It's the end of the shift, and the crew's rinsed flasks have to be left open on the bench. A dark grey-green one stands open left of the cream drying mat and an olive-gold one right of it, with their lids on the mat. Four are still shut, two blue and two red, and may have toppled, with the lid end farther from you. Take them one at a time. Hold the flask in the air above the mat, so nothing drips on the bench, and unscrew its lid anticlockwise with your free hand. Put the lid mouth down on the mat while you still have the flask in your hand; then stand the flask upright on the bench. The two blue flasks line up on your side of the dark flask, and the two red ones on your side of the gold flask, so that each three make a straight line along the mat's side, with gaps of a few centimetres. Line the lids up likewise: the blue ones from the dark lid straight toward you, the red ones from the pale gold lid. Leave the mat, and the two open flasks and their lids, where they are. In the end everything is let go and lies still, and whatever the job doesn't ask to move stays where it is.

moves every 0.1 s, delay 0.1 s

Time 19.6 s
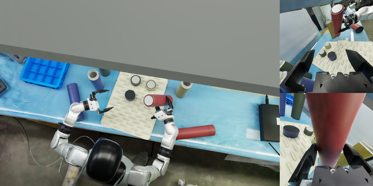C572 R528797337463518591567437540062e528798250 L473781329595517524513548413084e409788280

R459507522499479487490 L542484501513532508500
R473506514499486491490 L538487502511529508500
R488502507500494497490 L526493503507521506500
R494496504502497500490 L516497504505514504500
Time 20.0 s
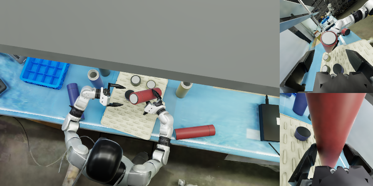C572 R516801343448528581547430554062e529794259 L488774329597524492478562425084e420783297

R499493502503500502490 L505501503502506502500
R499491502504500502490 L502500502
R499490502504500502490 L500500501
R499490502504500502490 L500499502
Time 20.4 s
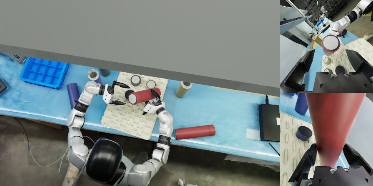C572 R516801343448528581547430554062e529793260 L489775329595527487472563427084e425780300

R501491502503501502490 L500498502
R501492502 L500498502
R500494501 L500497501
R500497501 L500497500
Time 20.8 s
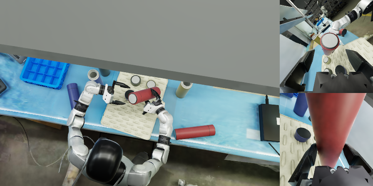C572 R516800344448525582548430552062e529793260 L489775330595527487473563427084e425780300

L500498500
L500498500
L500498500
hold
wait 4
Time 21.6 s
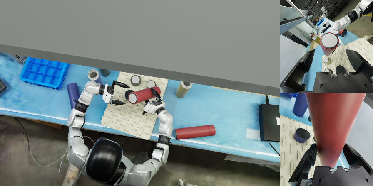C572 R516799344448525582548430552062e529793260 L489774330596526487473563427084e426780301

L507499497
L513499494
L523504493
L529510494
L526511496500500503494
